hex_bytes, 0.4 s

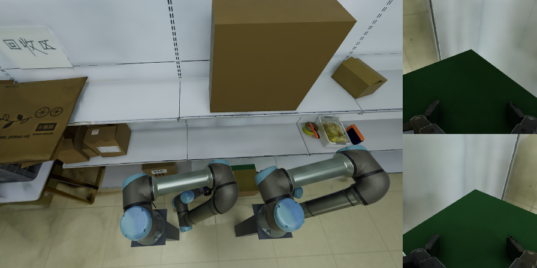R 398 1297 420, -57 66 49, 6 62 -78, 88. L 74 1297 398, 58 64 51, -6 -59 80, 88. Camera 1757, -1 85 53, 100 1 0

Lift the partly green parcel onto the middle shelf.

7E17A16DF7F781982000070486C7888197ED806000
